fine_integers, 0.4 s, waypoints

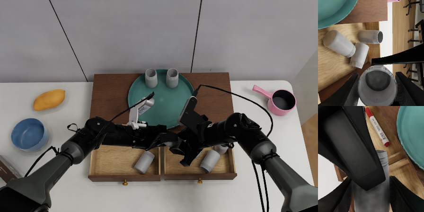R 339 -70 169, 10 64 -76, 88 -41 -23, 41. L 349 -48 178, 8 -85 -53, -2 -53 85, 39. Camera 76 -25 969, 43 0 -90, -2 -100 -2
33940,-7039,16892,-21868,-12781,-5917,4087,34925,-4833,17780,21261,195,973,3944

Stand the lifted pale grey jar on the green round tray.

33943,-7041,17003,-21868,-12781,-5917,6562,34806,-5130,17580,21249,106,911,2562
